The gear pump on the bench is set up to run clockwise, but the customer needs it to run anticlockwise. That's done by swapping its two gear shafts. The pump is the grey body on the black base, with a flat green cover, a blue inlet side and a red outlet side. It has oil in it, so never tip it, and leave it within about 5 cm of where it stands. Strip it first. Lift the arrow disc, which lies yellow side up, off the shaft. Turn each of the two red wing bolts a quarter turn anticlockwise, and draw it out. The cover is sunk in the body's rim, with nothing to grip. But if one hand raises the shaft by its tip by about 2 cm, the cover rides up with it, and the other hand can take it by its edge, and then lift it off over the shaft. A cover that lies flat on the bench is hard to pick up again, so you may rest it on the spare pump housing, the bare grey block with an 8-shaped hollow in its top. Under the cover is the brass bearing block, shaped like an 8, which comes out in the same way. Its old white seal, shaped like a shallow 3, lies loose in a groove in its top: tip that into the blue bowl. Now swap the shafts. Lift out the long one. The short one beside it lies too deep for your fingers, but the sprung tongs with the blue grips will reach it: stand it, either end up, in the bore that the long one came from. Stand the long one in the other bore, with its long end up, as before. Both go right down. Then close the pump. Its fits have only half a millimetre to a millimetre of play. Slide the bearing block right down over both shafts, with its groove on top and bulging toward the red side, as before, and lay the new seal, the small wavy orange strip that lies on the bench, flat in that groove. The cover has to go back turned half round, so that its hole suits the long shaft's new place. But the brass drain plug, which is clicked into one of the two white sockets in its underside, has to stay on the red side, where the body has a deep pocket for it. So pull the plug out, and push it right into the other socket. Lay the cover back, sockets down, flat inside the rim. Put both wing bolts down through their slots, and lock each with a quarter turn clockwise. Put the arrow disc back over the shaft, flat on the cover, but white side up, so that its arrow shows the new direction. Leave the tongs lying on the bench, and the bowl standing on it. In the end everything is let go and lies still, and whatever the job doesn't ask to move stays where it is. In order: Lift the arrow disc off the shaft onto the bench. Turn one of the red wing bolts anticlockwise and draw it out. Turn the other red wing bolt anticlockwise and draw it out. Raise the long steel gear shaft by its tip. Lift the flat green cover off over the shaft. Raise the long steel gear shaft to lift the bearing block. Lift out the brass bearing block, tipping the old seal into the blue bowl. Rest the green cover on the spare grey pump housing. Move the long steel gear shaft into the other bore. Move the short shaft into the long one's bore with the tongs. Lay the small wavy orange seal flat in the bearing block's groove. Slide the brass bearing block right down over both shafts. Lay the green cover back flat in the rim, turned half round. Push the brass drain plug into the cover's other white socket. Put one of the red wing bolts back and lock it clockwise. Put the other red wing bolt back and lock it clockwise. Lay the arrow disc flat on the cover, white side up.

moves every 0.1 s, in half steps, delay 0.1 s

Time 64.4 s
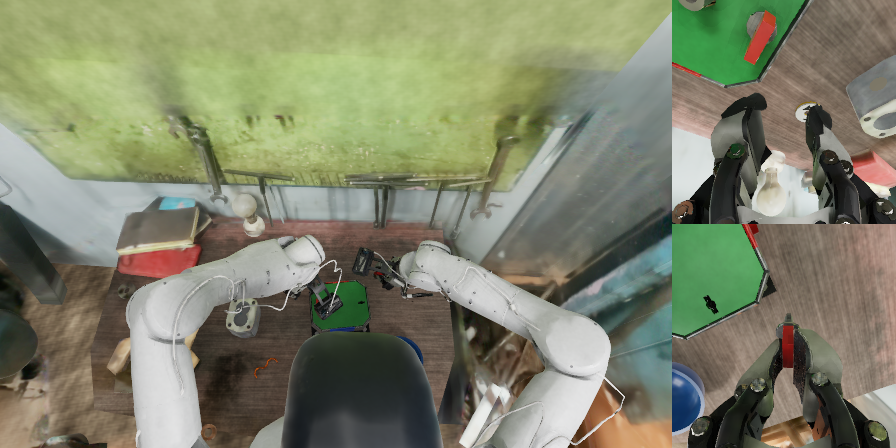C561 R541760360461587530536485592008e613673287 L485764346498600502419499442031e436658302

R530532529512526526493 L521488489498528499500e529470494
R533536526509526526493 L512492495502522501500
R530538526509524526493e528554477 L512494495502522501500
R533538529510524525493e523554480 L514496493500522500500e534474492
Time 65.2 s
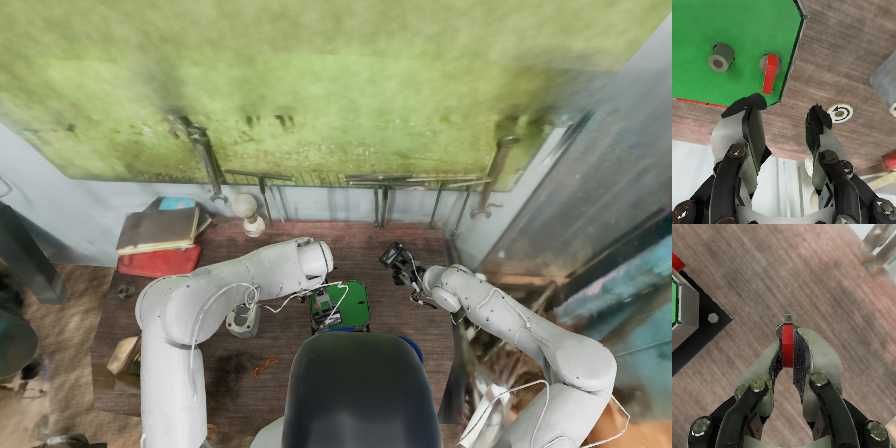C561 R551771371449567553565490576008e621687281 L492762342500600500405500470031e446650299

R514520512505510510493 L511498496500516500500e539476489
R509514508502508507493 L504496498503514503500
R508512507502506507493 L504496501502514501500
R506510508503506505493 L507498498500514500500
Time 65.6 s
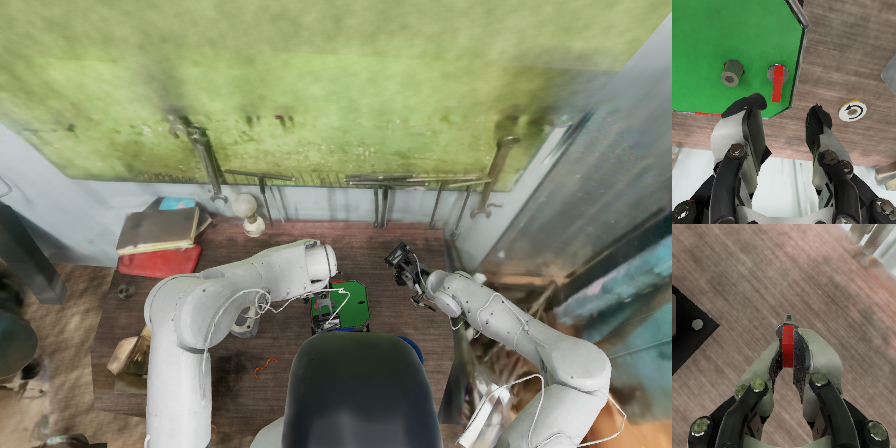C561 R553774373448562558569492572008e621691281 L494762340500600500402500481031e450647298

R506512505502506504493 L507498501502510501500
R503510505502504504493 L506496500502510501500e522488493
R505508507502504504493 L508496499501512498500e521488492
R503506505 L502498501502510501500
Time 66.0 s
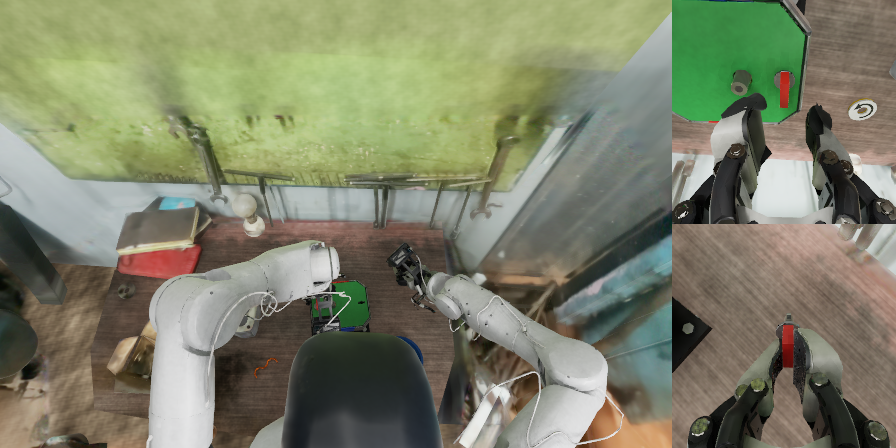C561 R554777374448560561572493569008e621693281 L496762340501600500401501488031e452647297

R497502503
R496500502
R496498502 L499498504
L500498503
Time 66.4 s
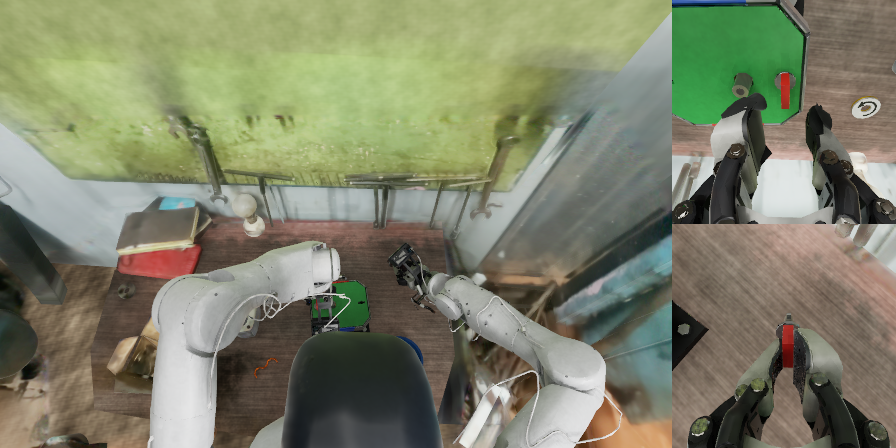C561 R555777375448560561572493569008e621694281 L496762340500600500400500490031e454646297

R497498500
R497498500
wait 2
R505514507505506507493
R512528516507512514493
R522548517505516515493
R521546518505516515493
R518544513504512511493
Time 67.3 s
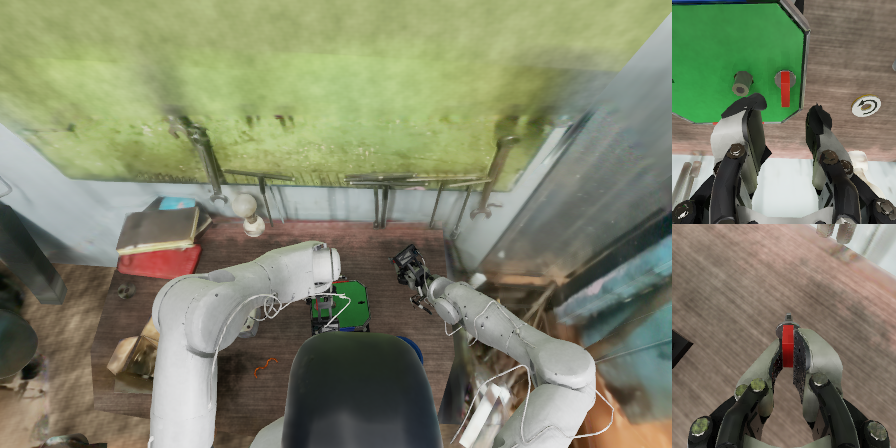C561 R557783379448550569579498561008e619700281 L496762340500600500400500490031e454646297

R514536512503510508493
R509524505503506505493
R504520501
R503518500
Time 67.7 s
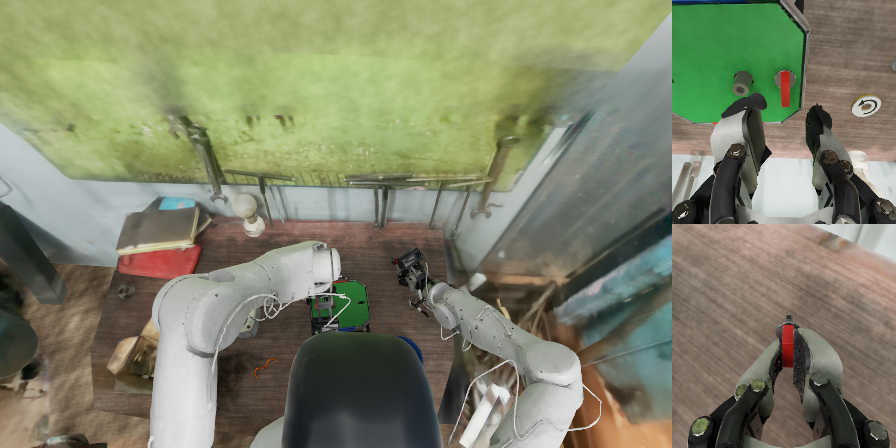C561 R559789380449546573582500557008e617705282 L496762340500600500400500490031e454646297

R500518500
R500516500
R502510501
R502510501
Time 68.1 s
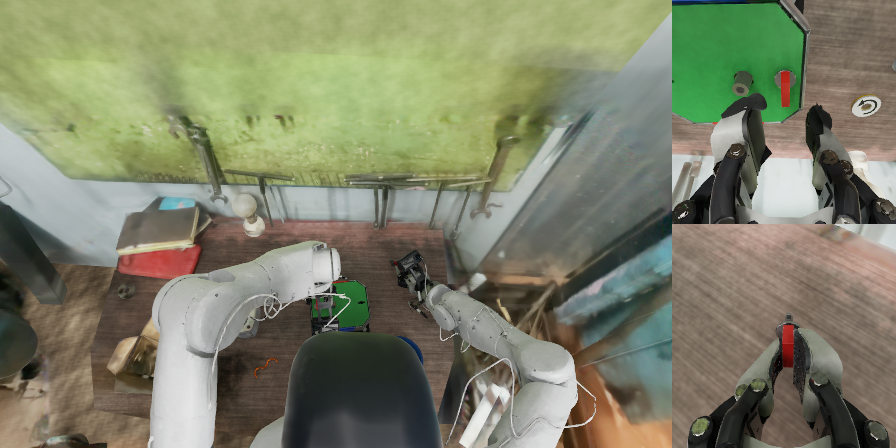C561 R559792380449547573582500557008e615707283 L496762340500600500400500490031e454646297

R502512501
R501514498
R501508498500500500519
R501502498500500500519
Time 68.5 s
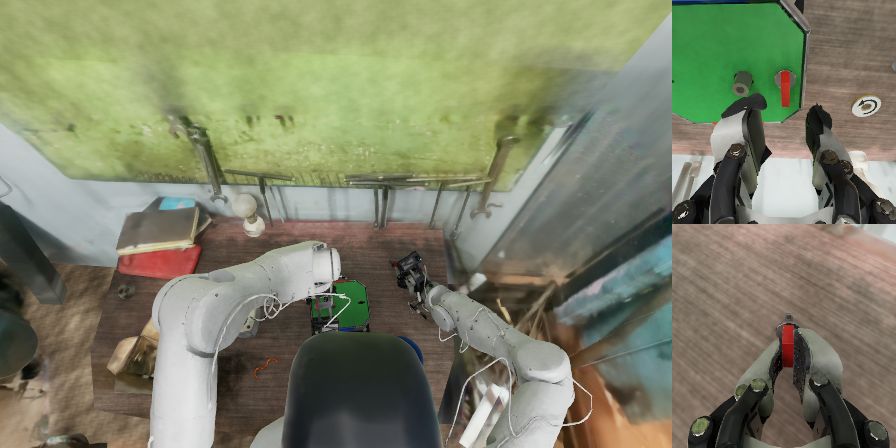C561 R559793380449546573582500557011e615708283 L496762340500600500400500490031e454646297

R500500500498500499514
hold
Re502506494
Re502506494
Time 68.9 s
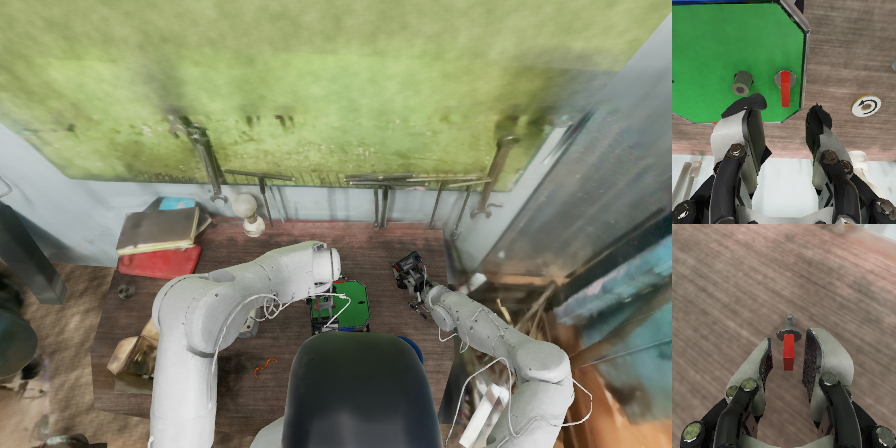C561 R559793380449547572582500557025e615708283 L496762340500600500400500490031e454646297

R504502498
R504502498
hold
hold
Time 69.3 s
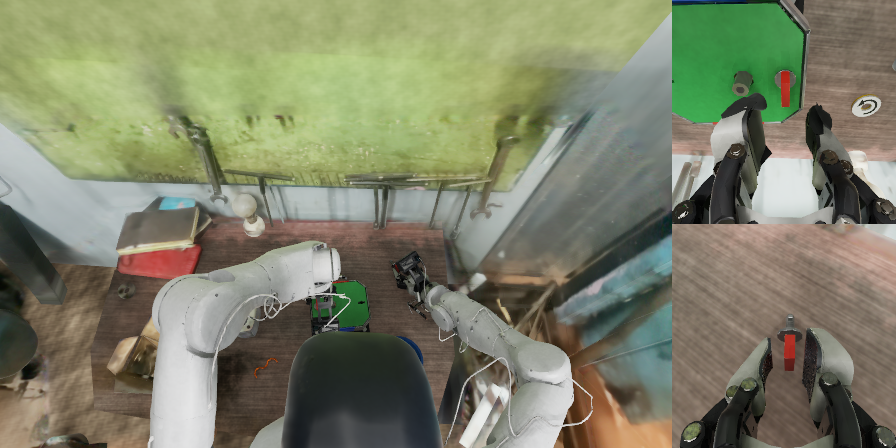C561 R559794380450547572582500557025e615708282 L496762340500600500400500490031e454646297

hold
hold
hold
R505484491499500502500 L500530500
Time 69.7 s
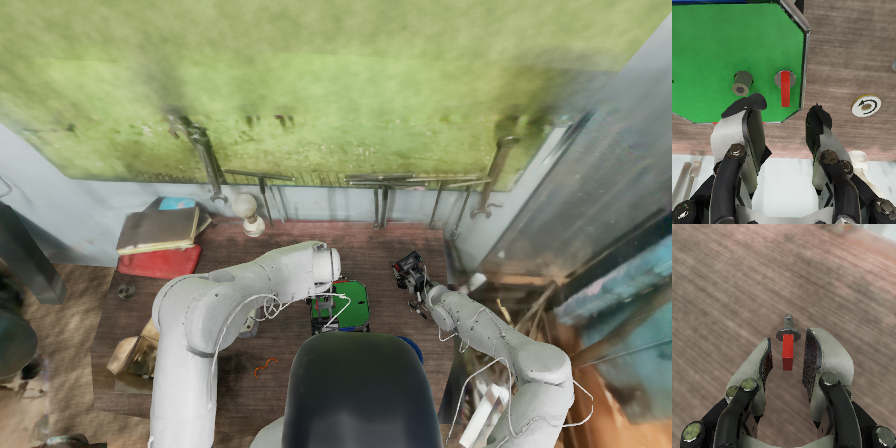C561 R559793380450547572582500557025e616708282 L496762340500600500400500490031e454647297

R509464481 L500560497
R509468489 L499550492
R496478489492498509500 L500528494
R487482481483494517500 L500520500
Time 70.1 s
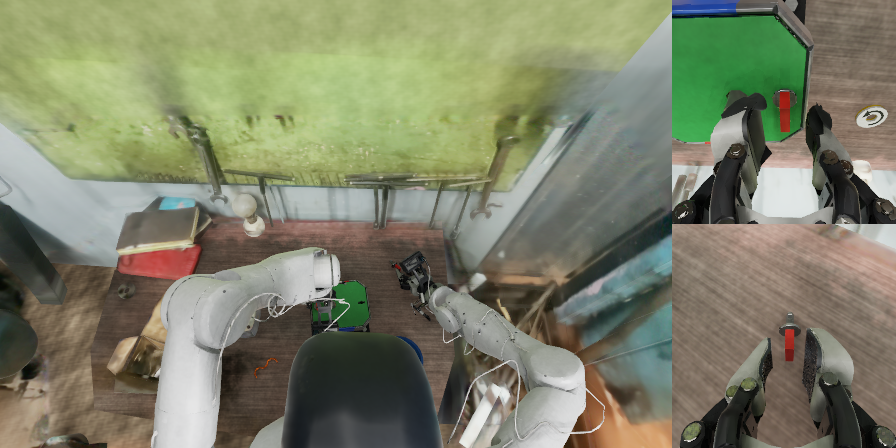C561 R559789376446549569581508558025e620704279 L496770340500600500400500491031e455651299

R486476482479494521500 L500514497498498499469
R485476481476494521500 L500506497498498499469
R482478481475494523488 L500502500498500499482
R483478483476494524488 L500502500498500499493
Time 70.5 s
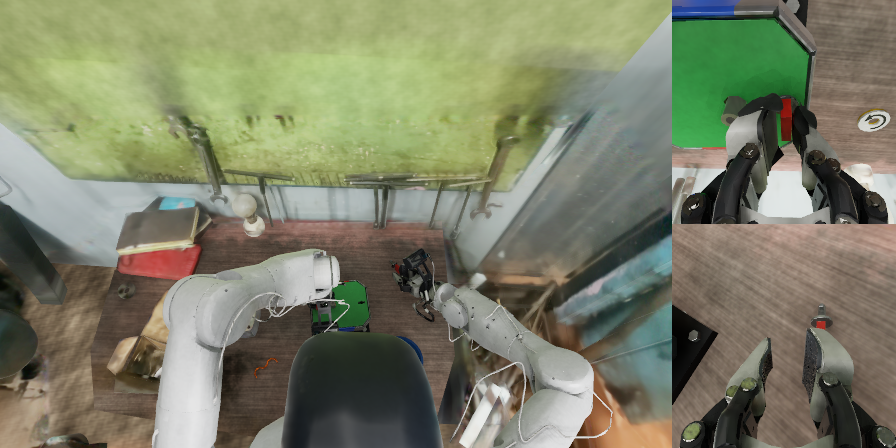C561 R555785371436551557575530559021e621703278 L496771339501600500400501491008e455652300

R485480484477494523493 L500502500500498500492
R485482484476494521500 L500502500500498500492
R483482483475492523500 L498502499500462500492
R480480483475492523500 L500500500500426500492
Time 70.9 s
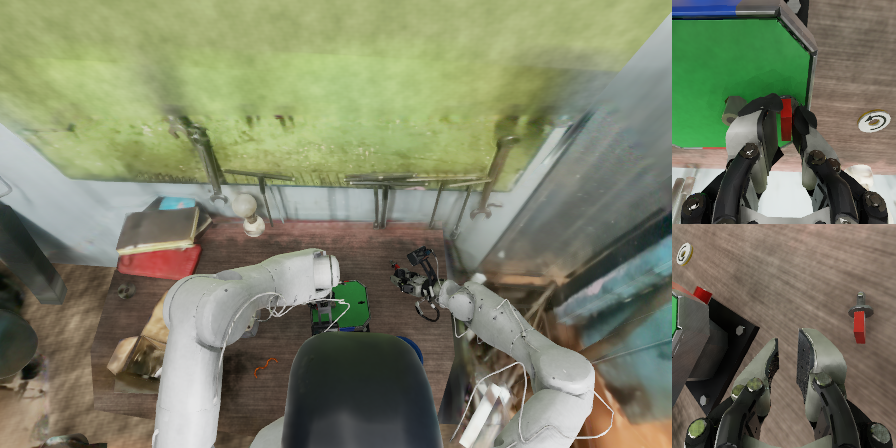C561 R552782366424548544565553555014e621703279 L496771340501600500403501478008e454653300

R480482483476494521500e493514502 L500502500500420500492
R479484482476494521500e490518502 L500502500500422500492
R479484479475494523500 L500502500500426500492e518490495
R479486479475492523500 L500502500500430500492e526486491
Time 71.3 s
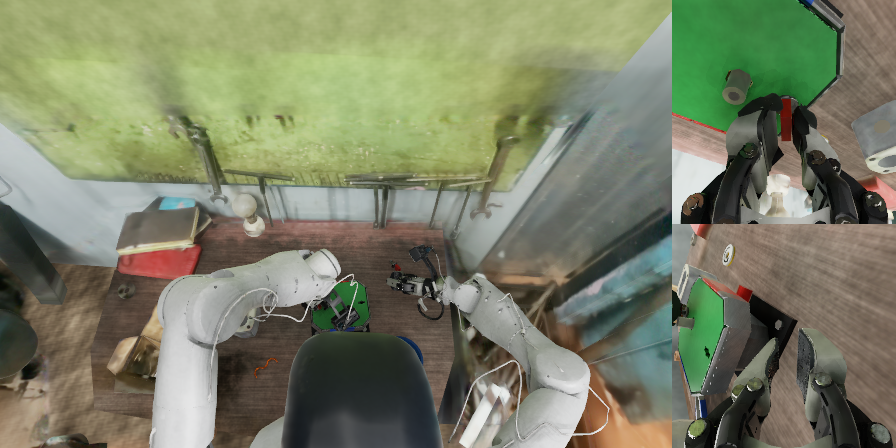C561 R548778361414542531552573545014e619705280 L496771339501600500433501426008e452654301

R479486479475492523500 L497502500502434501492
R479486482475494523500 L497502500500436500492
R477486480475494523500 L498502499499440502492
R479486479475492523500 L498502499499442502492
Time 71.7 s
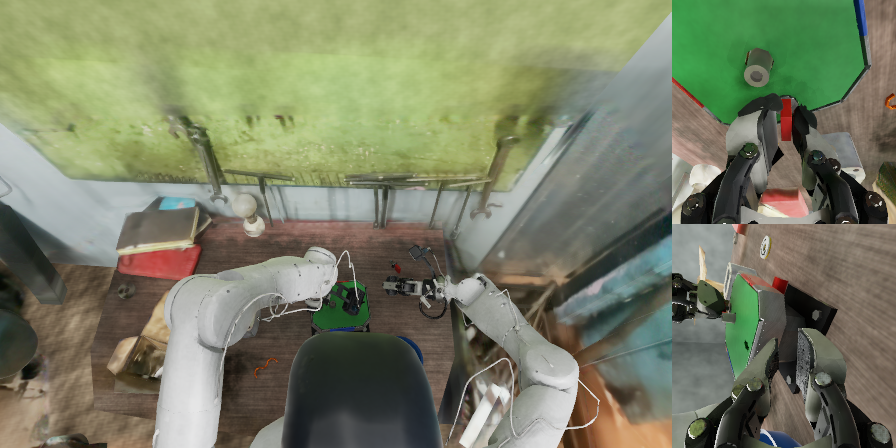C561 R543775356407531519535588532014e615709282 L495771339501600500477500403008e456652299

R479486479475492523500e477538501 L498502499502446501492
R479486482475494523500e477540499 L498502499500450500492e488508505
R477484480475494526500 L498502499499474502492e486508507
R477486477473494524500 L501502498500494500492
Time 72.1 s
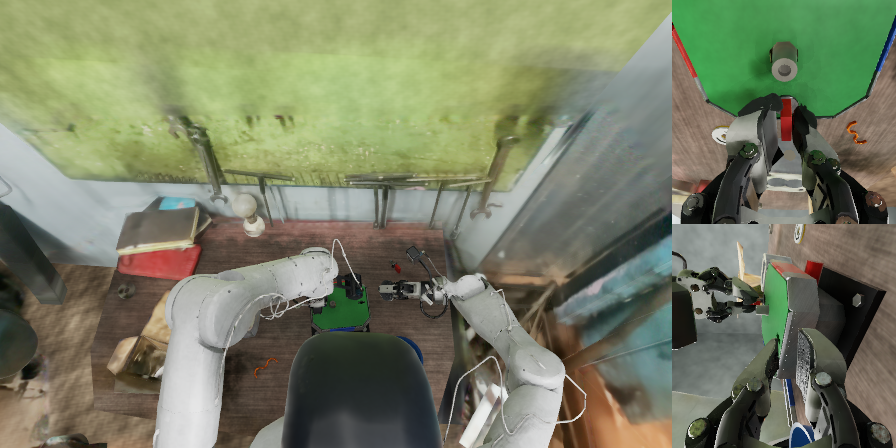C561 R539771351402516508517597515014e611715282 L495771339501600500509500400008e455651299

R479488479472494523500 L500474500
R480488480476492521500 L500448500
R485494490485496514500 L500456500
R493500499496500505500 L500464506503496497492
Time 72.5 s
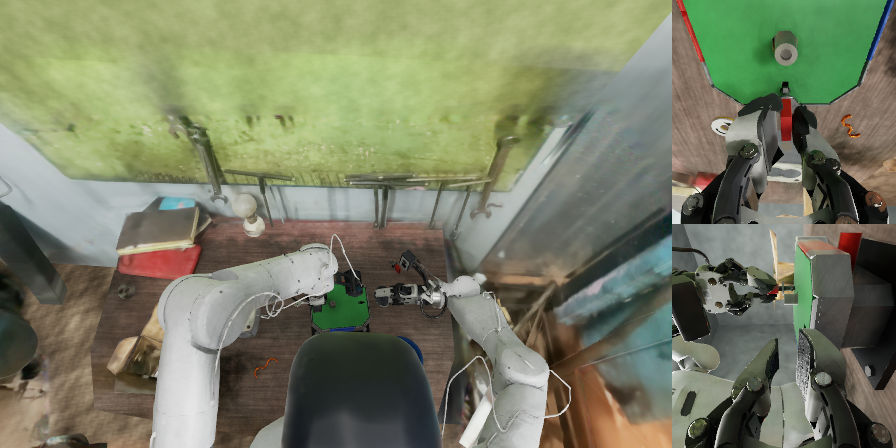C561 R535769347400503502503600499014e607720283 L495765339500600501510501401008e453648298

L499464504502494494492
L499466510504494495492e473484492
L497478513507490492492e469490496
L497488516509488487492
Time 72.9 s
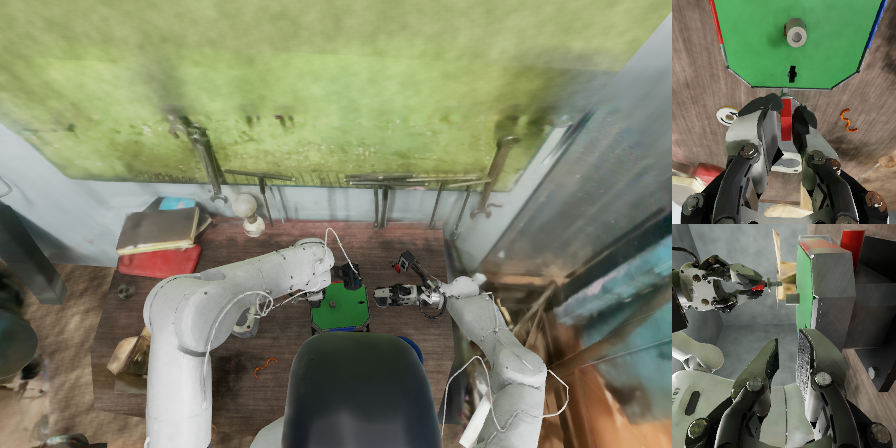C561 R535769347400503502503600499014e606720283 L494759341504600504516504401008e449645297

L494490513508488488492
L494492510507490492492
L495494509505492494492
L495496509505492494492
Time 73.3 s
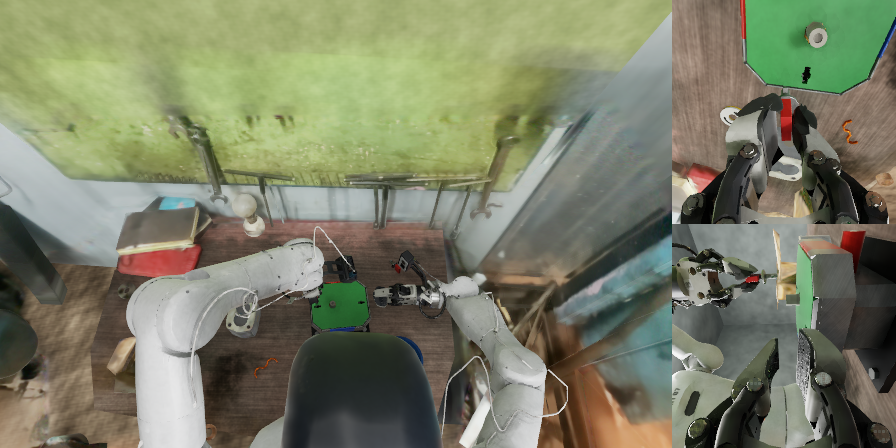C561 R535769347400503502503600500014e606720283 L493758344510599510523508403008e445644296

L495496512505492494492
L496498510505492494492
L496498507505492494492
hold
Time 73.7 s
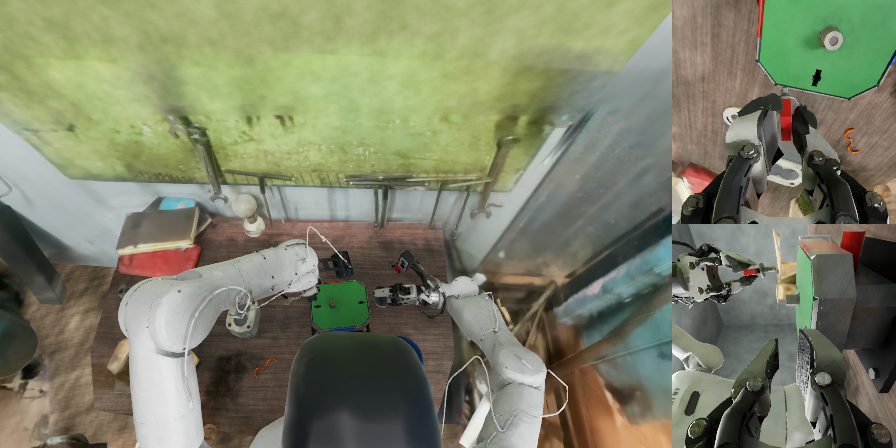C561 R535769347400503502503600500014e606720283 L492758346513598515529510405008e442643295

hold
hold
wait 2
L496498510504494495492
L493498517508488491492
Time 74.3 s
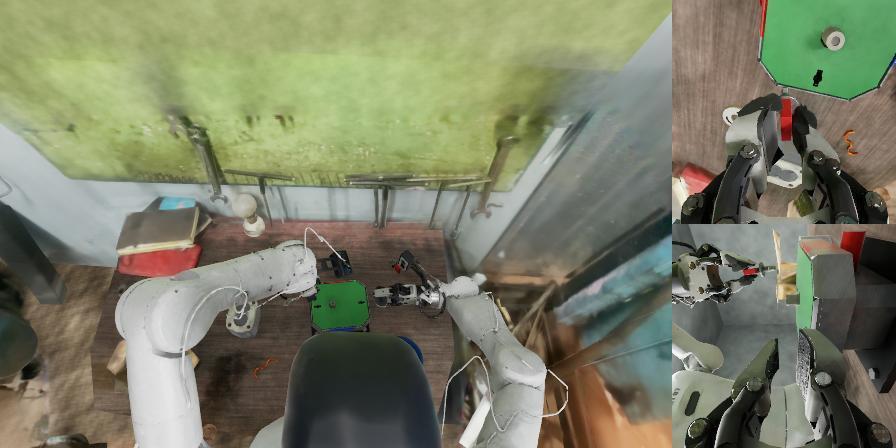C561 R535769347400503502503600500014e606720283 L492758347514598517531511406008e440643295

L486502525512480486492
L483508528515476483492
L481514528516476482492
L480520525516474482492
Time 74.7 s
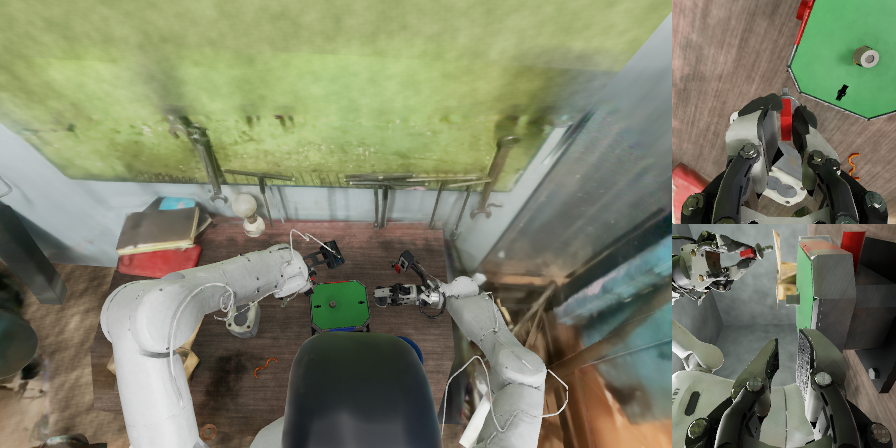C561 R535769347400503502503600500014e606720283 L489758353522593531548517414008e435644295

L479526527516474482492
L481528528516474479492
L481530528516474479492e455546511
L479532527514474481492
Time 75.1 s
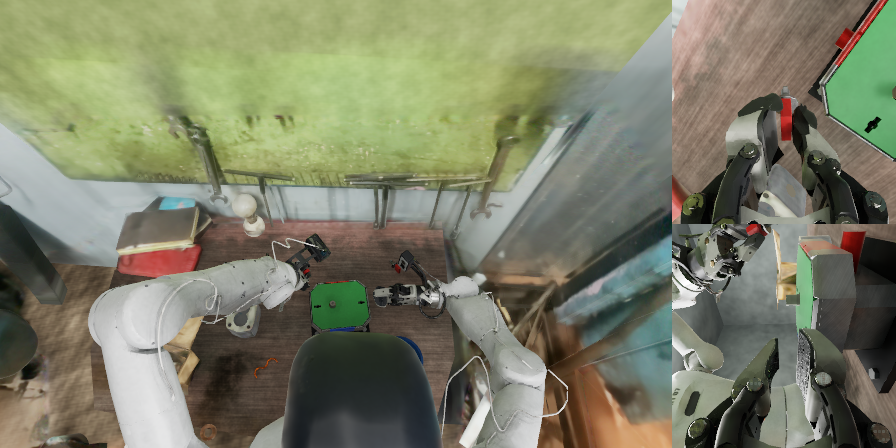C561 R535769347400503502503600500014e606720283 L484763362527582550569520430008e427652297

L485534526516474479492
L485536526516472479492
L485540524514474481492
L485540529514474481492
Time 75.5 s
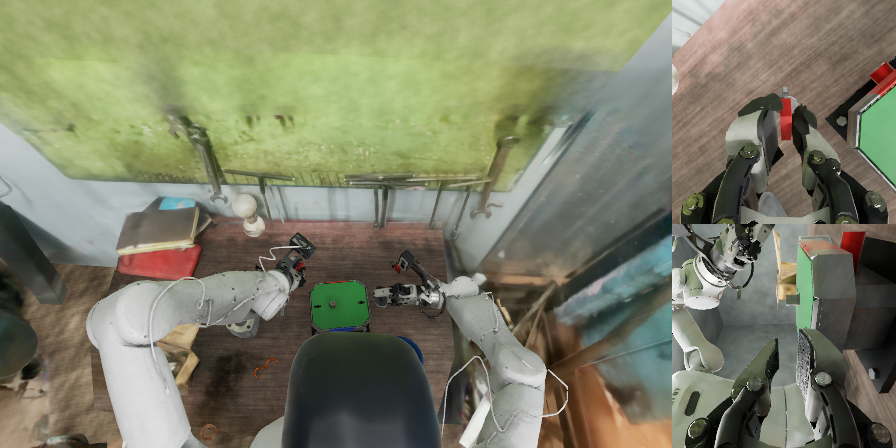C561 R535769347400503502503600500014e606720283 L481768368528572564582517445008e421662299

L484544531516474479492
L482548529517474480492
L483546522512478486492
L488542516508484488492
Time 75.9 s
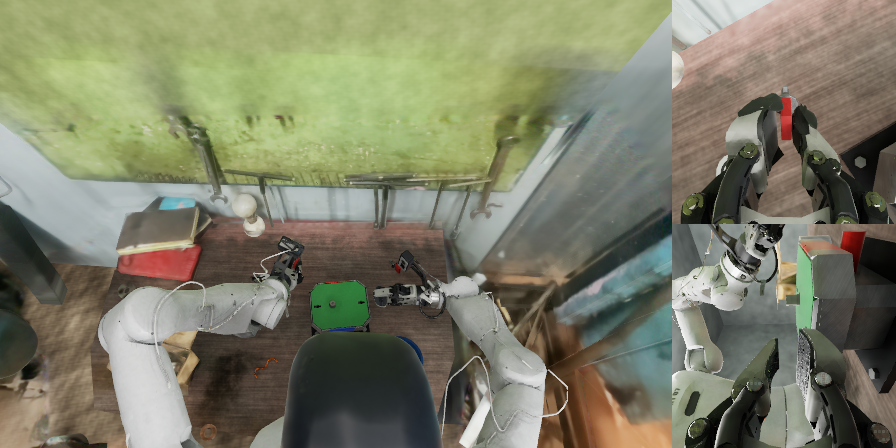C561 R535769347400503502503600500014e606720283 L478777374524560576592511462008e418677300

L491536519509484487492e493566496
L490538518508484488492e494568495
L488544519511482488492
L488542519511482488492
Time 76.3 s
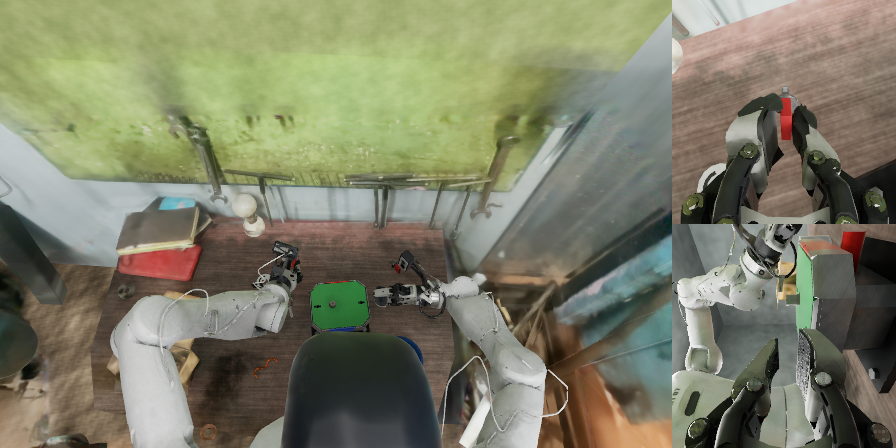C561 R535769347400503502503600500014e606720283 L475784379519551584597505476008e418691299

L492542512506486490492
L495532512507490492492
L500520506504494495492
L503518500
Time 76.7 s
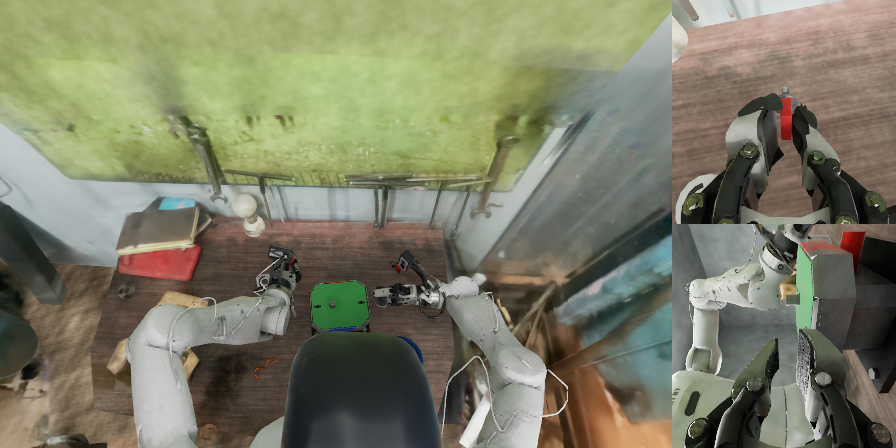C561 R535769347400503502503600500014e606720283 L474790381515547587598501482008e420698298

L504516501
L503518500
L506516500
L506510500
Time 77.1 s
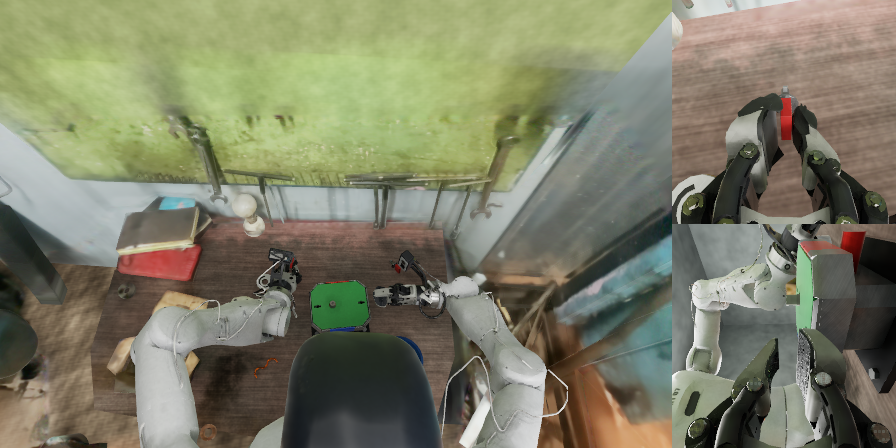C561 R535769347400503502503600500014e606720283 L474793381515547587598501483008e421701298

L504510498
L503512500
L503514500
L504508501
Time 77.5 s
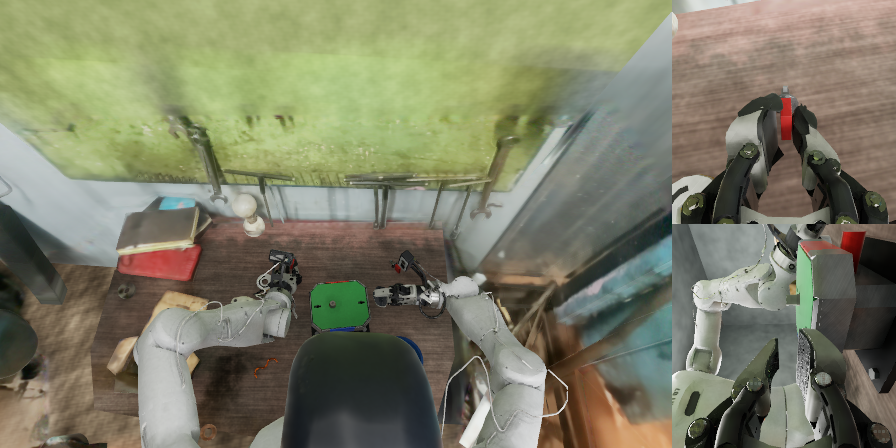C561 R535769347400503502503600500014e606720283 L474795381515547587598501483008e422702298

L504504498500502500518
L504502498500502500518
L503502500500500500514
L503502500
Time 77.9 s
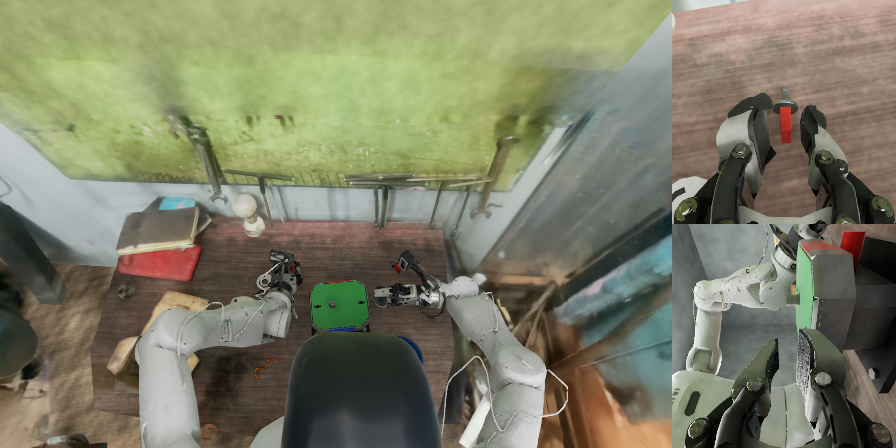C561 R535769347400503502503600500014e606720283 L474795381515547587598501482025e422703298

hold
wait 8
L499482489
L497462479
L507434474497512500500
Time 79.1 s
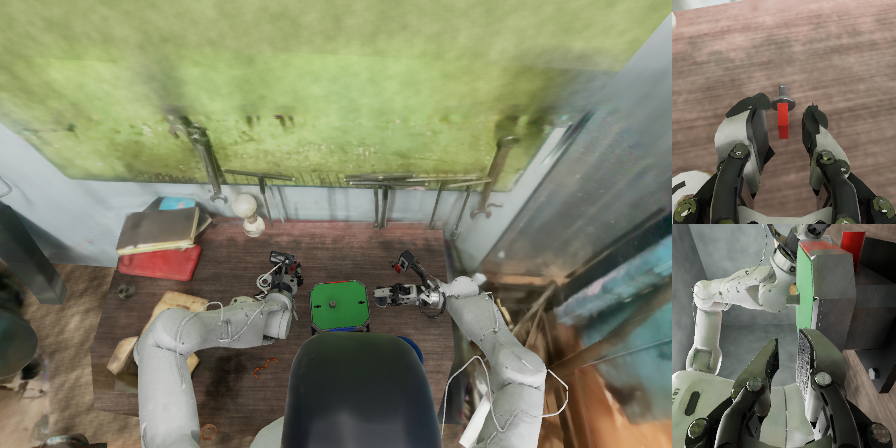C561 R535769347400503502503600500014e606720283 L474792378515547587598501482025e420699298

L518414471496522502500
L525404469496528505509
L529404467495532506509
L529416467495532506506e462420483
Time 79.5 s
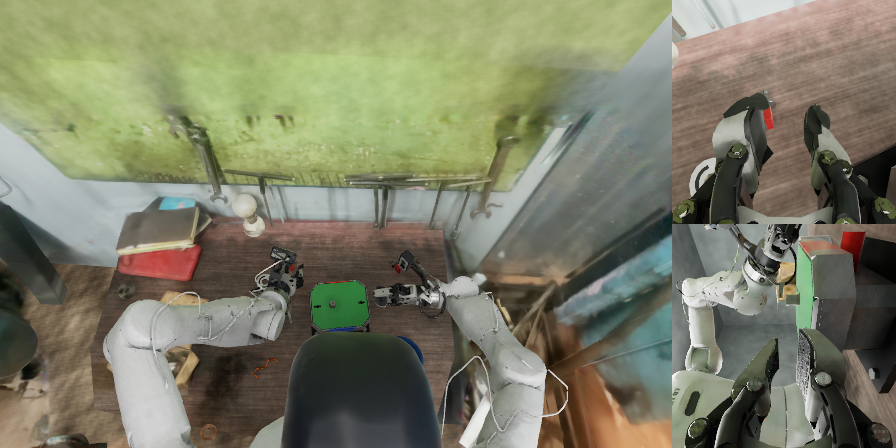C561 R535769347400503502503600500014e606720283 L480773371532552579592504460033e412682296

L526426467496532505500e467434479
L529442464495532503500
L528448466495532506500
L529458464496532507500
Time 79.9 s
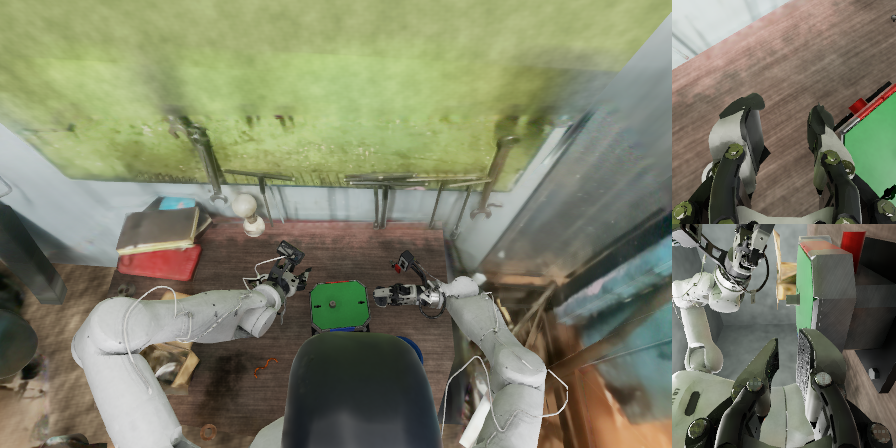C561 R535769347400503502503600500014e606720283 L486763364546556569581504442034e408671294

L528460466496534507500
L527468463493534508500
L526470464495532506500
L529476461495534506500e497478492
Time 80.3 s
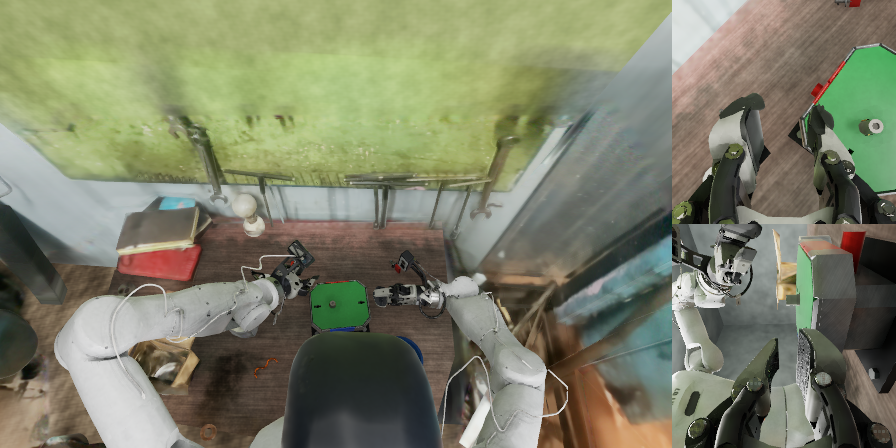C561 R535769347400503502503600500014e606720283 L492756357559560553564505423034e408662292

L530482463493534508500e500484494
L528488468495530506500
L528492471498530506500
L529510467495532506500
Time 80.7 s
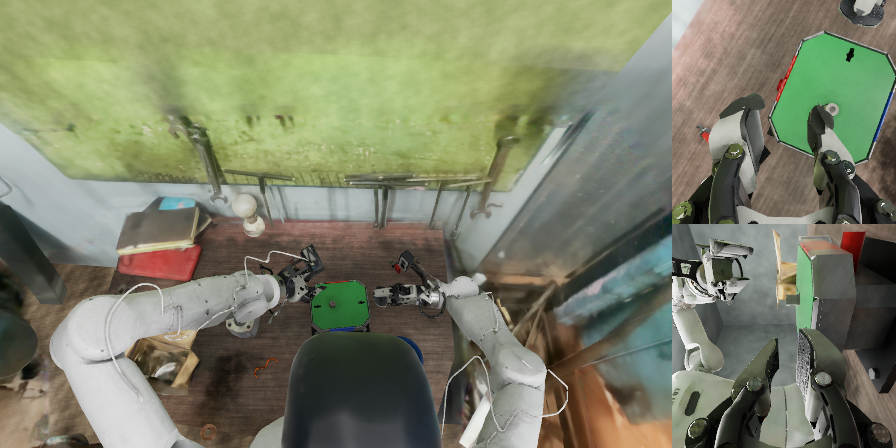C561 R535769347400503502503600500014e606720283 L499754348567565535543504410034e409659292

L525520471495530506500
L518522476496522505500
L513520482497516503500
L510520485497514503500
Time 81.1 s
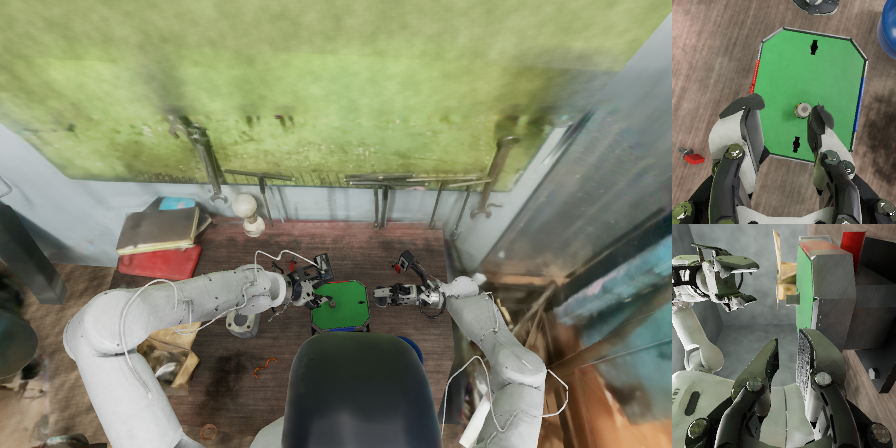C561 R535769347400503502503600500014e606720283 L504758344570568521527502404034e414660294

L508518488497510503500
L506516490497508503500
L505514491499508502500
L504512493499506502500
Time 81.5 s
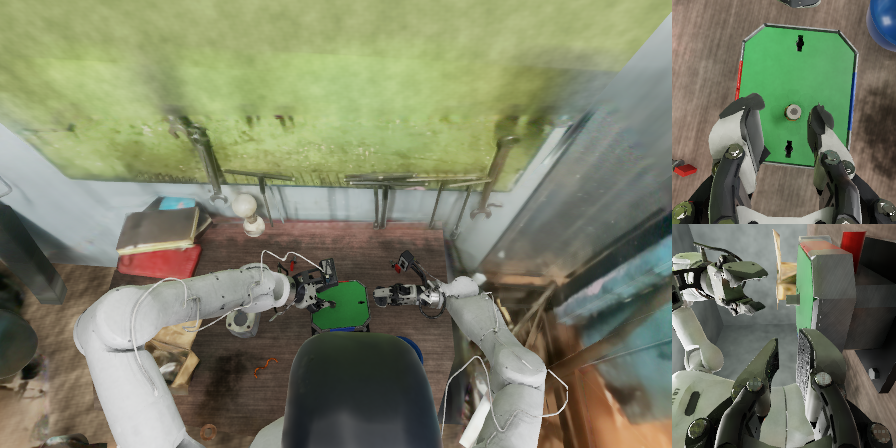C561 R535769347400503502503600500014e606720283 L505761342570569516520501402034e416661296

L504510493499506502500
L505510491499506502500
L504510493499506502500
L502506494
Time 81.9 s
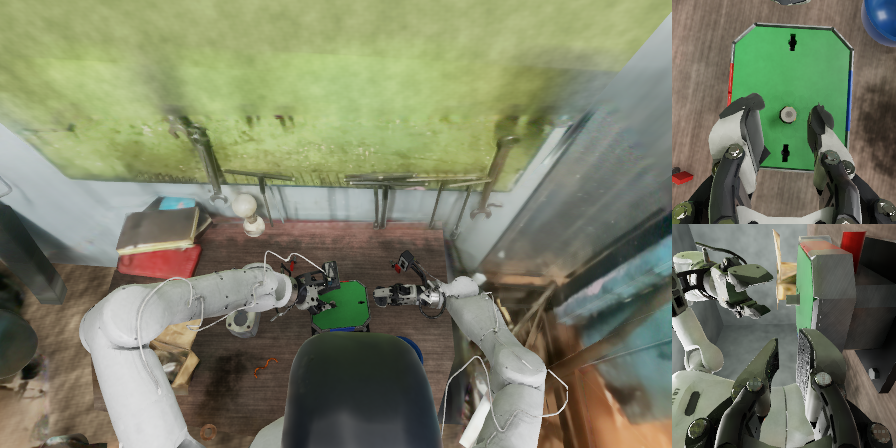C561 R535769347400503502503600500014e606720283 L506763340570570512516501401034e418662297

hold
hold
hold
L498526499
L498544499
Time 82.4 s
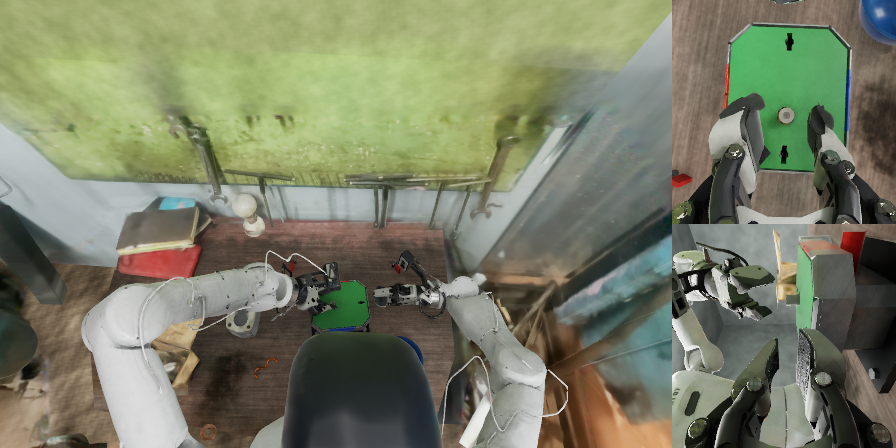C561 R535769347400503502503600500014e606720283 L507764340570570512516501401034e418663298

L497544497
L497530500
L497522500
L497514500500500500466
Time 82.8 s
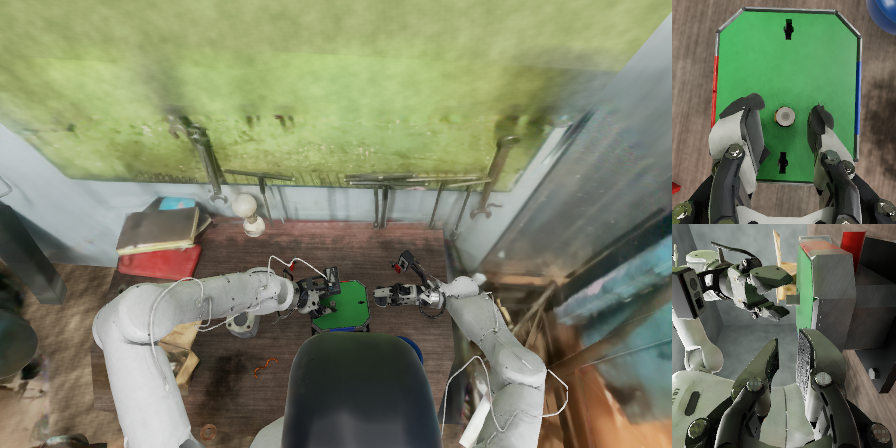C561 R535769347400503502503600500014e606720283 L507771340570570512516501401027e420667299

L497506500500500500466
L497502500500500503480
L497502500500500503484
L497502500500500500484
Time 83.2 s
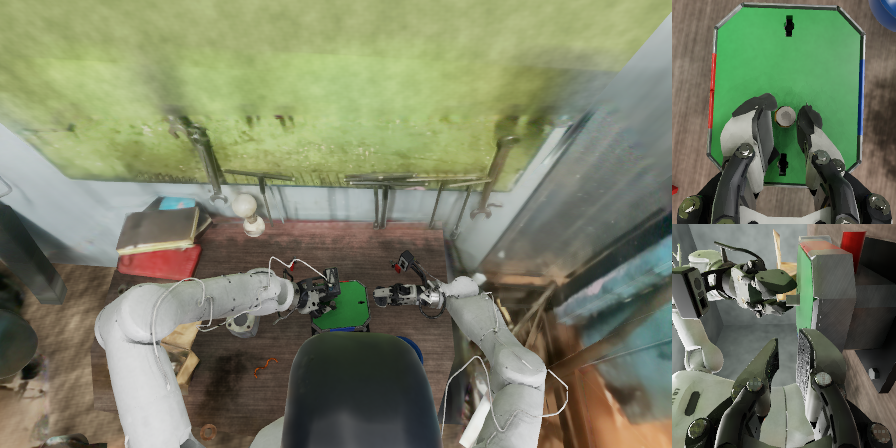C561 R535769347400503502503600500014e606720283 L507771340570570512515501401016e420668300

L497502500500498500484
L497502500
hold
hold
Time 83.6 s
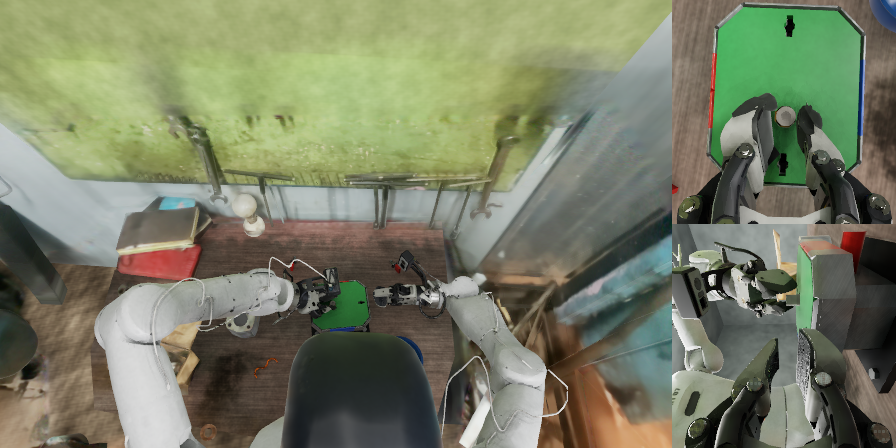C561 R535769347400503502503600500014e606720283 L507771340570570512516501401016e420667300

hold
L497488500
L497476500
L499464502
L502458501
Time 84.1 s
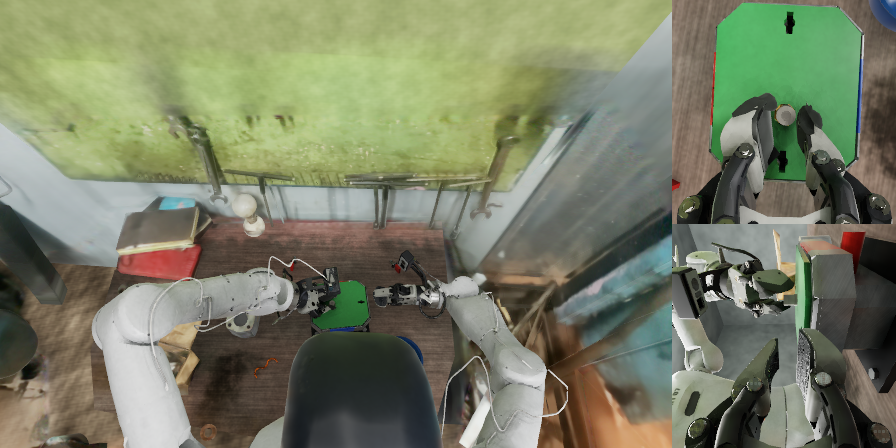C561 R535769347400503502503600500014e606720283 L506768340569571512516501401016e419665299

L503470503
L506482502e488500495
L506488502e490504496
L506488502
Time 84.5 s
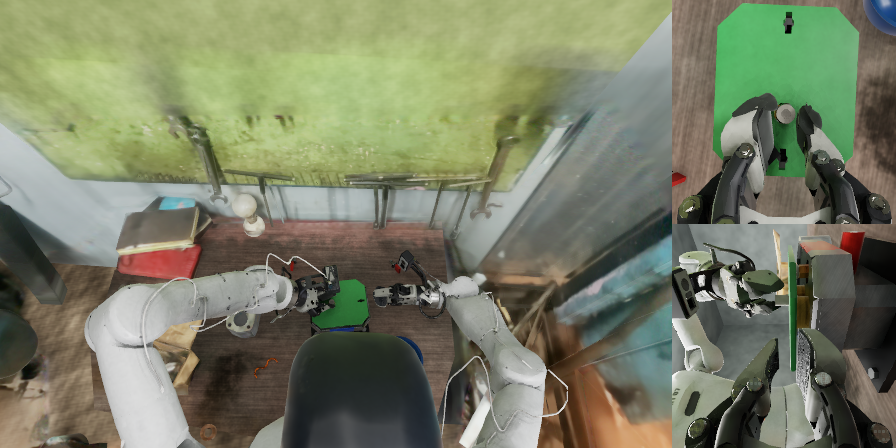C561 R535769347400503502503600500014e606720283 L506766340569571512516501401016e418664298

L506488502
L506488502
L506488502
L506488502
L510488506
L515488508
L515490508
L512488508
